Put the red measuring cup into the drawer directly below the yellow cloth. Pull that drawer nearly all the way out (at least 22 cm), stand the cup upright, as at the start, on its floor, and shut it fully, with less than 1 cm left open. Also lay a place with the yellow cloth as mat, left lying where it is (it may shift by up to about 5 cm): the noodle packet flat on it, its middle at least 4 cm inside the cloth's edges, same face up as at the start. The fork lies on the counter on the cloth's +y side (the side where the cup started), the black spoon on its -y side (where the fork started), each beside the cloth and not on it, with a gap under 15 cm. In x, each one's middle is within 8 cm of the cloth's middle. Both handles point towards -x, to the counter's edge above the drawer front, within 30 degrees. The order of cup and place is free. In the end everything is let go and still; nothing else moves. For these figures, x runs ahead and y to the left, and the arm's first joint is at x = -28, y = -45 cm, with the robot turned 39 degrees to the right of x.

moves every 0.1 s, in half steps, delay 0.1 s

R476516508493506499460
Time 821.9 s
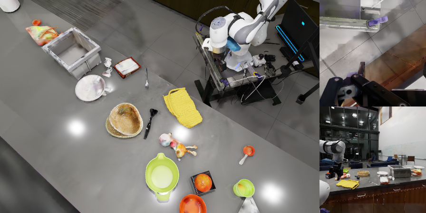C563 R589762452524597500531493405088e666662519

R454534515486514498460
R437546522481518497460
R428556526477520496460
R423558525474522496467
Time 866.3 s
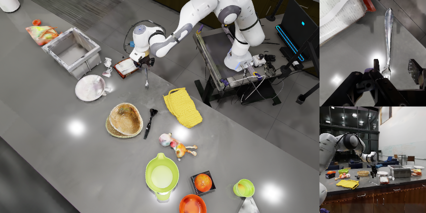C563 R470788469500600500600500510050e581683493

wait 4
R503498500
R506518481500498500476
R509538466500496500476
R508560456500496500479
R500578455500496503489
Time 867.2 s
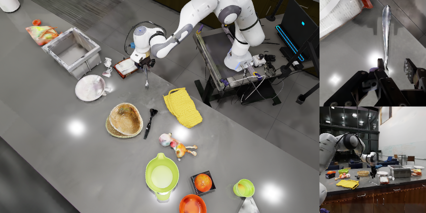C563 R473791466502600500599498511029e580683492

R491588468
R486592479
R482580490
R480568493
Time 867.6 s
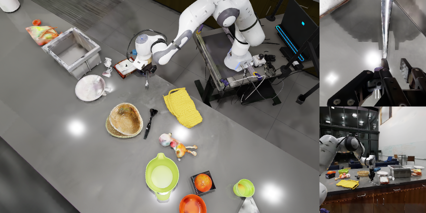C563 R474801462502600499599498513026e578686491

R480550493
R480538493
R481530491
R483532492
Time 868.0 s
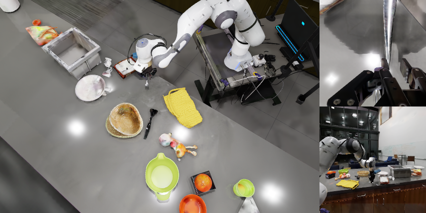C563 R474806462502600500599498513026e576688490

R483532492
R483532492
R484532494502502504474
R484532494502502504474
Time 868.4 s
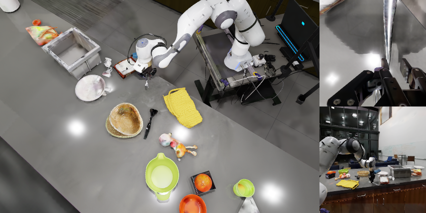C563 R473806462502600500599498513024e576688490

R487532494502502504477
R487534494500502503486
R491532495501502501495
R491530495e488520492
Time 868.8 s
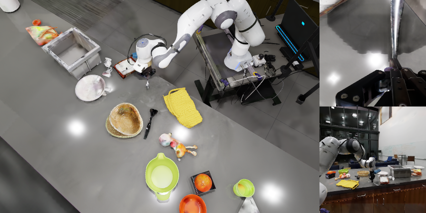C563 R473806462500600499599500513000e577688490

R491502495
R491472495
R493440496
R493406496
R497414497
R499436499
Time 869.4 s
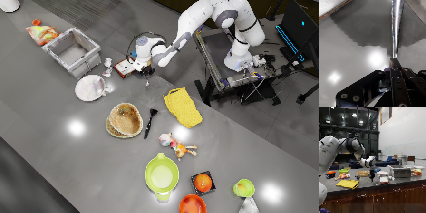C563 R471799461499600499599501513000e578687490

R501464501
R501486501
R501494501
R501494501
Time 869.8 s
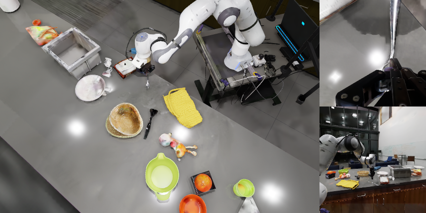C563 R472796461499600498599501513000e579685491

R499492501
R497492500
R496492502
R496494502
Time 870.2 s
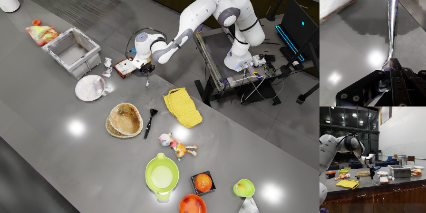C563 R472795461500600499599500513000e579685491

hold
hold
hold
hold
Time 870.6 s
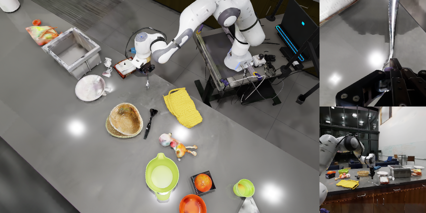C563 R472794461500600500599500512000e579685491

hold
R506522500500500500529
R510540501500500500529
R508558500500500500526
R506566500499500501517
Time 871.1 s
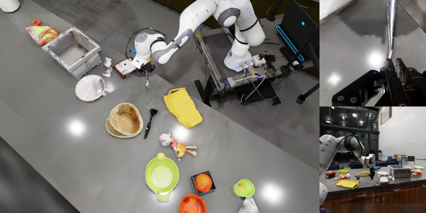C563 R473797462501600500599499512020e579685490

R499562499499500504509
R494554497
R493544496
R493536496
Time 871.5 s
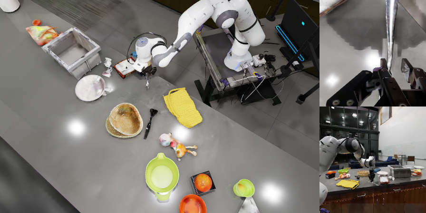C563 R474804462502600501599498512029e577688490

R493528496
R494526497
R494524497
R494526497
